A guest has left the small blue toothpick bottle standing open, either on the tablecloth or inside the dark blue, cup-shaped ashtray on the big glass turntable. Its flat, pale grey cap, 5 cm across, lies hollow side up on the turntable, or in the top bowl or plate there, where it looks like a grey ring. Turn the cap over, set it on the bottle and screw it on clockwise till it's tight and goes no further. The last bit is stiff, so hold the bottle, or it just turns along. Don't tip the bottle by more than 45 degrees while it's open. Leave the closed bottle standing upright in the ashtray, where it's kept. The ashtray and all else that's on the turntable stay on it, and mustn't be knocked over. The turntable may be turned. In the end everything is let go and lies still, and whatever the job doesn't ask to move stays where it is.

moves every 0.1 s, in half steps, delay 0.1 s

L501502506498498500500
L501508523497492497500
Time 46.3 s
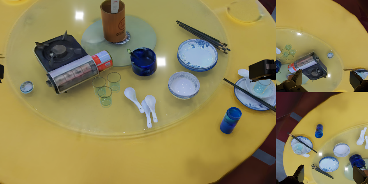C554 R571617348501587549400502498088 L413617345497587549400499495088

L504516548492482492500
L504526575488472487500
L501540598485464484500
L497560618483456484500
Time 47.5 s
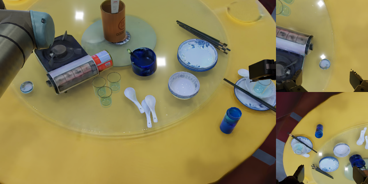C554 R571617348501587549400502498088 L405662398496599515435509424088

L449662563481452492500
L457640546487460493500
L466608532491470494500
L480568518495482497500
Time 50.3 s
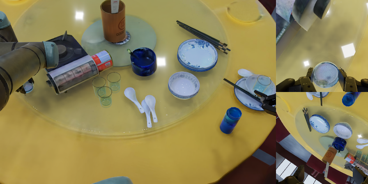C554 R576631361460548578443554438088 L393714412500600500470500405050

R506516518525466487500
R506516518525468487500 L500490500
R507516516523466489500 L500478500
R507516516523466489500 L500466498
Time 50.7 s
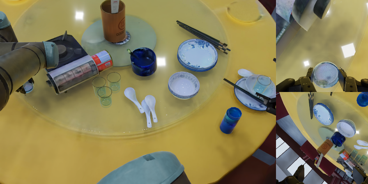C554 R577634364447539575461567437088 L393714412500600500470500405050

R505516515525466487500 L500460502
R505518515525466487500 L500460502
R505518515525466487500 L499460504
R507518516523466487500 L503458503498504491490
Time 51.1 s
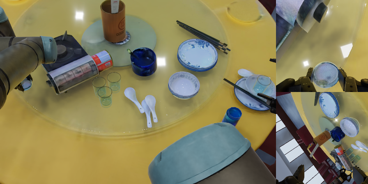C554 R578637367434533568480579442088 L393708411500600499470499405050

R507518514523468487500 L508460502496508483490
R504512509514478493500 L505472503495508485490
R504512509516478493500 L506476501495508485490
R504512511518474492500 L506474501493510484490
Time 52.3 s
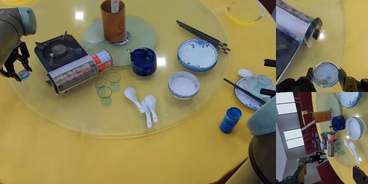C554 R580645372414527543515594470088 L397695411525596488457500410050

R502510509514480493500 L506476499495506487490
R504512509516478491500 L506474501495508485490
R504512509514480493500 L506478501497508487490
R504510509511484494500 L504480501497506487490
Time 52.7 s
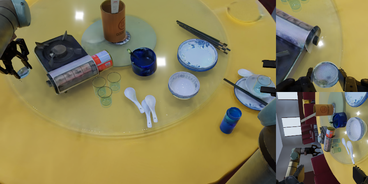C554 R581647374410528533523596481088 L398691411533593483454500411050

R504510509511482494500 L504480499497506487490
R503508507510486494500 L502482500496506489490
R503508507507492497500 L504482501496506491490
R503508507 L502484500496504491490
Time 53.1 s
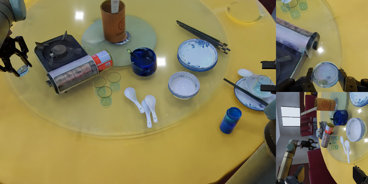C554 R581649375408529526528596492088 L399688410540589479450502414050

R503508507 L504484501498504491490
R503506505 L502486500497502493490
R503506507 L502486500499504494490
R503504507 L502488500497502493490
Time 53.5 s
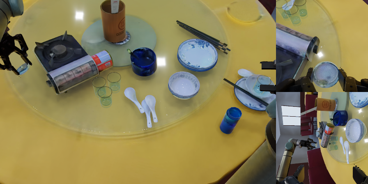C554 R582650376408529525528596492088 L399686410544587476448502415050

R503504505 L502490502
R501502504 L502492502499502496490
R501504504 L500492500
R501504504 L500490500499502496490
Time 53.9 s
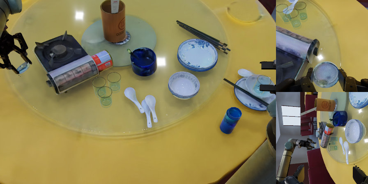C554 R582651377408529525528596492088 L400685410546585474447503415050

R503504503 L500490500499502496490
R503502503 L502490502
R503502505 L502492500499502496490
R501502504 L502492502
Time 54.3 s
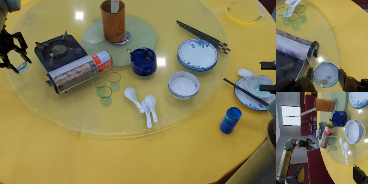C554 R582652377408529525528596492088 L400683410548583473446504416050

R501504504 L502492502499502496490
R501504504 L500492500499502496490
R501504504 L500490500
R501502504 L500490500499502496490
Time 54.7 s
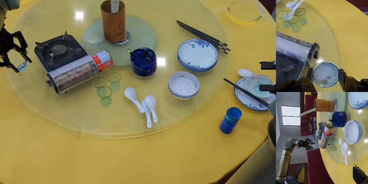C554 R583652378408529526528596492088 L400682410550582471445504417050

R501502504 L502492502
L502494502
L500496502
hold
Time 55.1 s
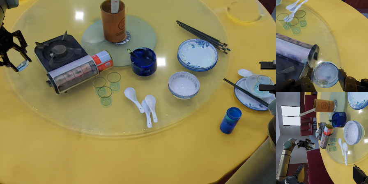C554 R583653378408529525528596492088 L401682410551581470444504417050

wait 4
R502500500526490491500 L500500500477464513490
R502500500552482485500 L500500500453426527490
R500500498572476479500 L500500500437398537490
R498500498572478481500 L500500500437400537490
R498500498572478481500 L500500498437400537490
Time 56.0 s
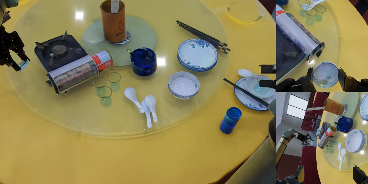C554 R583653379408529525535592520088 L400681410551581471479478405050

R500500498572478481500 L502498498437400535490
R500500498570478480500 L502500498437398537490
R500500498570476480500 L502500500437398537490
R498498500572476481500 L500500500437398537490
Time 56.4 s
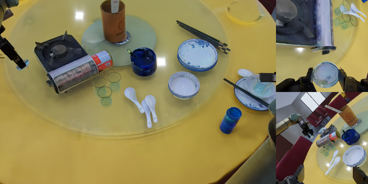C554 R583653379408529525539564566088 L400681410551581470552444436050

R498498500572476479500 L502500500437400535490
R500500500546486487500 L502500500460438522490
R500500498520494494500 L500500500481474510490
hold
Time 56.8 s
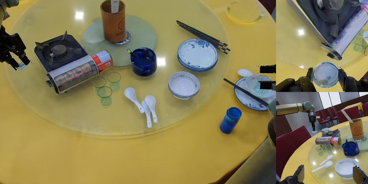C554 R583653379408530525534531589088 L401681410551581470583444491050

hold
hold
hold
L510500500500500498490
L536500504499500494490
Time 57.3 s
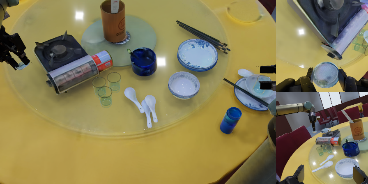C554 R583653379408529525534531589088 L401681410551581470583445491050

L576500506499502485490
L617496509499504477490
L652492509498506471490
L681486507497506467490
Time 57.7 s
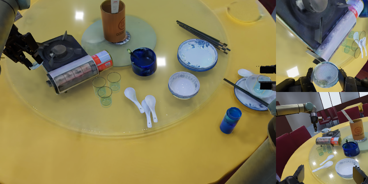C554 R583653378408529525534531589088 L416681411558575468577437491050

L706480502494506462490
L725474494491504457490
L739466485489504455490
L745464474486502454490
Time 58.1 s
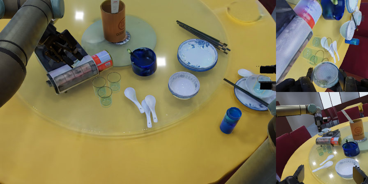C554 R583653378408529525534531589088 L453678412574557463559419492050

L747456468486502452490
L742450461482500453490
L733448453479498455490
L723450446477496456490
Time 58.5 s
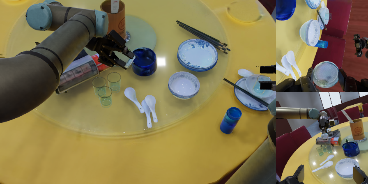C554 R583653378408529525534531589088 L493671407585533459535406499050

L711454444476494458490
L694454444476492462490
L678460445474490468490
L657468444473490472490
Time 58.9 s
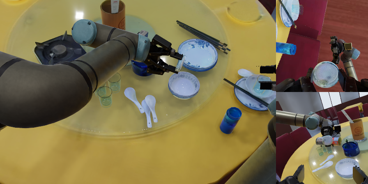C554 R583653378408529525534531589088 L536662396592499460507402517050

L641470447477490474490
L621476451478490479490
L604480457481490482490
L584486463483490486490
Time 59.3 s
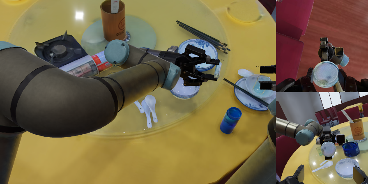C554 R583653378408529525534531589088 L562657387592480468490406531050

L564490469486492489490
L546494475490494492490
L528494486495498495490
L511496494
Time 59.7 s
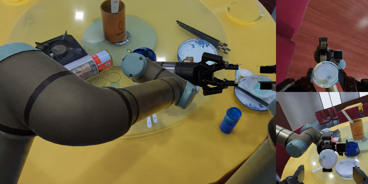C554 R583653378408529525534531589088 L573656381592471474482409538050

hold
hold
hold
hold
R491502504500500500480
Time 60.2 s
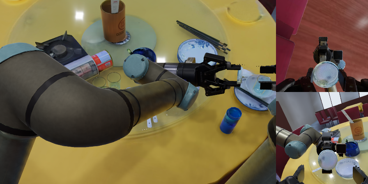C554 R583653378408529525534531589088 L574656381592470474482410539050

R482504508500500500480
R473506512500500500481
R473506512500500500495
R473506511
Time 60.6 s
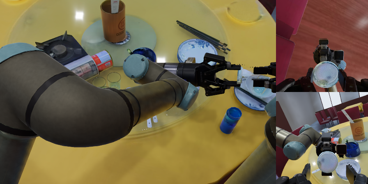C554 R581653379408529525534531589068 L574656381592470474482410539050

R474506509
R474508509
R474508509
R480506508
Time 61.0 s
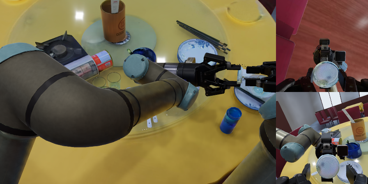C554 R576654381408529525534531589068 L574656381592470474482410539050

R485504505
R489504504
R489504504
R493502503500500500460
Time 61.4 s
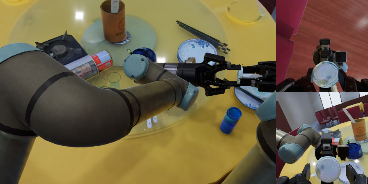C554 R572655382408529525534531589068 L574656381592470474482410539050

R496500501500500500460
R498500500500500500460
R500500500500500500460
R500500500500500500460
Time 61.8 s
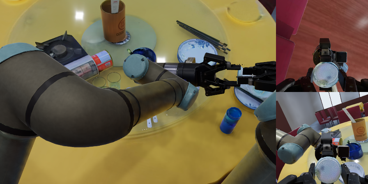C554 R572656382408529525534531589050 L574656381592470474482410539050

R500500502500500500460
R500500502500500500460
hold
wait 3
L500500498500500500518
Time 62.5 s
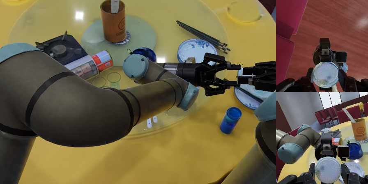C554 R572655382408530525534531589050 L574656381592470474482410539050

L498500498500500500518
L498500498500500500518
L498500500500500500515
R507498497 L489502504
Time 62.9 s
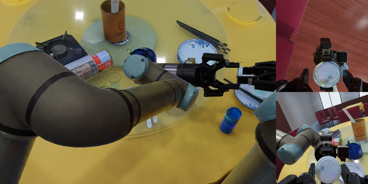C554 R572655382408529525534530589050 L574656381592470474482410539068

R513496495 L478506506
R520494492 L470510508
R522496493 L470510508502498500500
R520500492495502495490 L472514504516494503500
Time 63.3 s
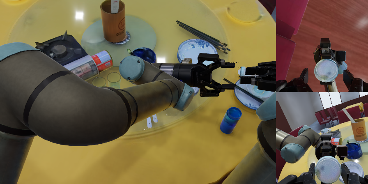C554 R574655382408529525534530589050 L571657382592470474482410539068

R519506490492506490490 L475520501529490506500
R515512487487508483490 L482522496539488509500
R511514486488510479490 L487522495540488507500
R509516488487510477490 L493522492540488507500
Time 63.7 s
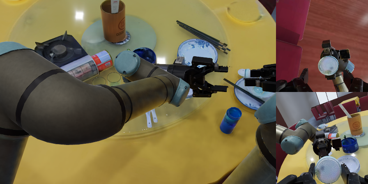C554 R577656380411537527539533586050 L567662382595479475484404522068

R507516487486510479490 L494524490538488506500
R507518487486510479490 L498522489539488509500
R505520487486510479490 L500524490537488508500
R503520486486510479490 L500522490540488507500
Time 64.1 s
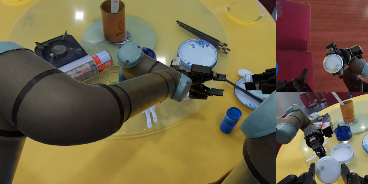C554 R579659378418550528548533581050 L566666380597488478487401500068

R503520486486510479490 L500524490538488506500
R503520486486510479490 L501524488540488507500
R505520487486510479490 L501526488537488508500
R505520487486510479490 L499526487537488508500
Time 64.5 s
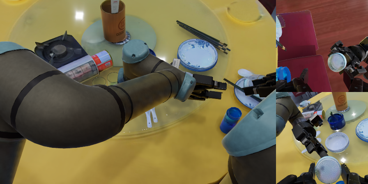C554 R580663376429565528559533574050 L566672378599498485494404473068

R503518486486510479490 L499526487537488508500
R503518486486510479490 L499526487537490508500
R503520486486510479490 L501526488539490509500
R505520487486510479490 L500526490537488508500
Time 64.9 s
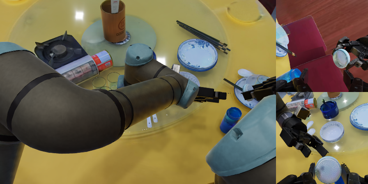C554 R581666374440576526568530567050 L566677376599506492501413451068

R503520486486510479490 L499526487538488506500
R505518487486510479490 L499526487538488506500
R503520486487510477490 L499524487539488509500
R505520489487512477490 L500524490539488509500
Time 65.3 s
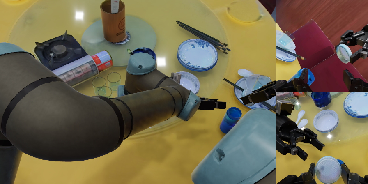C554 R581670372453585523576526560050 L566683373599512502510427432068

R503520486486512479490 L498524489537488508500
R505518487486510479490 L500526490538490506500
R505518487486510479490 L499526487537488508500
R505520489486510479490 L500526490537488508500
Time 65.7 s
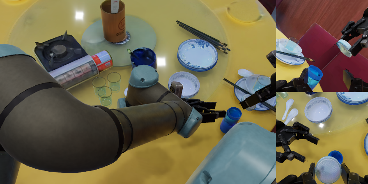C554 R582673369467593518583519553050 L566688372598515512519446418068

R505520489486510479490 L500524490537488508500
R502512490491506486490 L501514494524494503500
R502512492492506488490 L501514496522494503500
R502512492492506488490 L500514498521494505500
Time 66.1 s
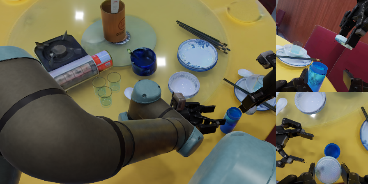C554 R583676368479597512587513547050 L566692370596516521526464410068

R502514492491506486490 L499520496525492506500
R502514492490506488490 L501514496523492505500
R504514493492506488490 L502512498522492503500
R503512495492506488490 L502512498520494504500
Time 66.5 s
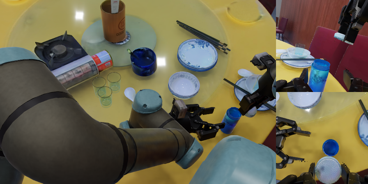C554 R583678367487599508590508543050 L567695369595515528531478407068

R501510494494504490490 L502512500518496504500
R501510496494504490490 L500514498516496503500
R502508498496504491490 L502514500514494503500
R500510498495504493490 L502512500512494503500
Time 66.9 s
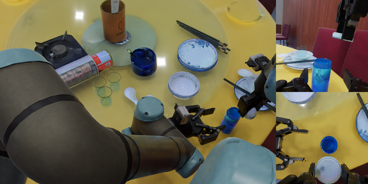C554 R584680366494600504591504540050 L567697369594514532534489407068

R500508498495504495490 L502512502512496503500
R501508496495502495490 L502510500512498503500
R500506498495502493490 L502510500510498502500
R500504498497502495490 L502506500508498502500
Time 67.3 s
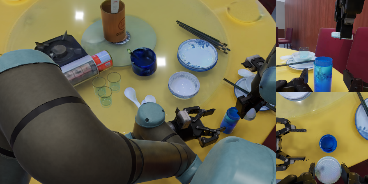C554 R584681366497600502592502538050 L568699370593512535536496407068

R500506500 L500506500
R502504498 L500506500
R502504500 L500508500
R500504498 L500508502
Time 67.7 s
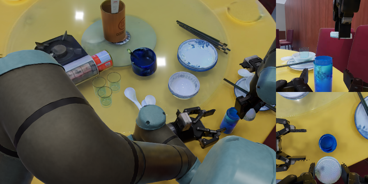C554 R584682366499600500593501537050 L568700370592512537537499407068

R500506498 L500506502
R500506498 L502506502
R500506498 L502504502
R500506498 L502504502
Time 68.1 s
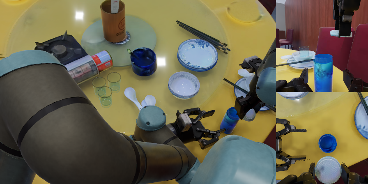C554 R584683366499600500593501537050 L568701370592512537537499407068

R500506498 L502504502
R500504498 L502504502
R500506498 L502504502502498500500
R500504498
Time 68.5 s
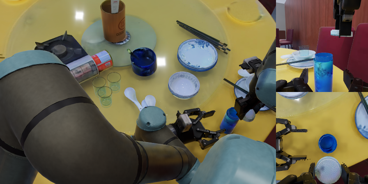C554 R584683366499600500593501537050 L569702370592512537537499407068

hold
hold
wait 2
R500504502 L509504504
R499504506 L520506511
